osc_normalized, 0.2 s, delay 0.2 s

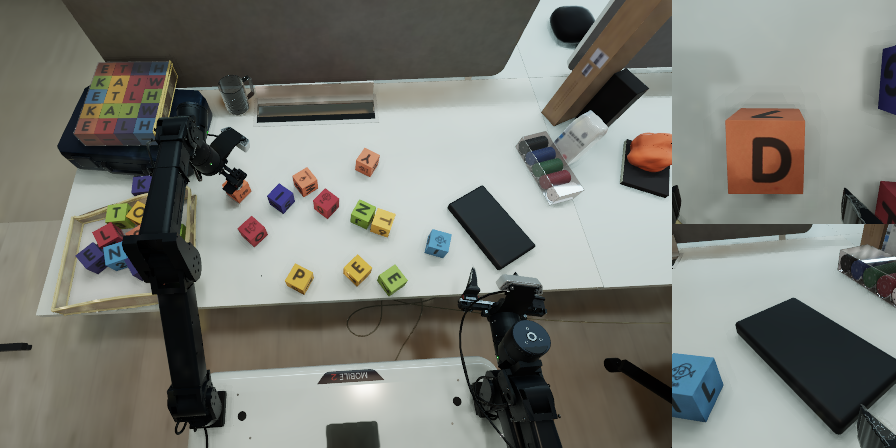R 239 -320 124, 96 -12 -26, -14 -99 -5, 88. L 526 288 95, 19 -17 -97, -64 -77 0, 77. Camera 32 31 886, 41 -1 -91, -4 -100 0

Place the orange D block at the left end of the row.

[0.000, 0.000, 0.000, 0.000, 0.000, 0.000, -1.00, 0.017, 0.000, -0.130, 0.001, 0.004, 0.001, -0.75]
